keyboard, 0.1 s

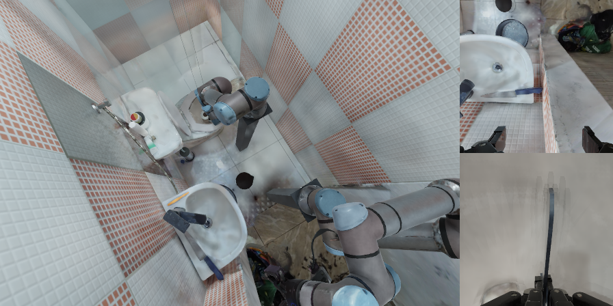R -128 1943 703, 18 96 21, 77 0 -64, 6. L 130 733 -302, -39 89 -25, 53 -1 -85, 88. Camera 2267, 0 99 16, 100 0 0

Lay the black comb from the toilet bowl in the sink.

R> x6
